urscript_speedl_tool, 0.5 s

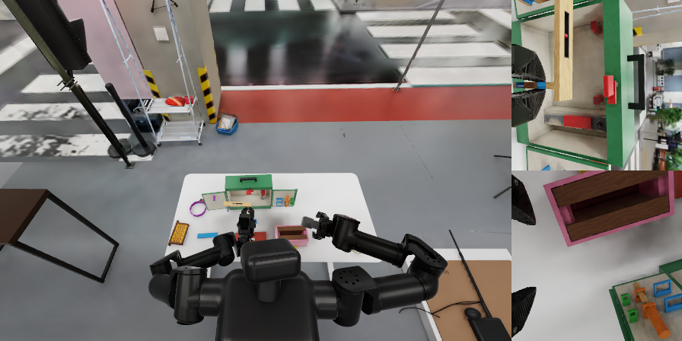R 288 1130 513, -10 86 50, 27 -46 85, 74. L -65 1102 596, 5 34 94, 100 0 -6, 8. Camera 1263, -2 79 62, 100 2 0

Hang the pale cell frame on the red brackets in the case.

speedl(in_tool([-0.103, -0.023, -0.013, 0.15, -0.17, -0.39]), a=5) # right
rq_move(32) # right
speedl(in_tool([0.006, 0.025, 0.027, 0.09, 0.00, -0.03]), a=5) # left
rq_move(255) # left
